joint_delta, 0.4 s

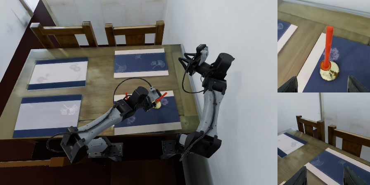R joints -23 73 79 -19 -64 -10, 354 -215 439, 74 67 -10, 67 -74 -4, 42. L joints -51 71 56 -21 0 15, 241 -67 236, 51 -63 -58, -85 -49 -21, 55. Camera -144 28 1004, 48 -2 -88, -4 -100 0

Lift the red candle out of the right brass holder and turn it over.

R505505486584475544499 L487519498541509522499
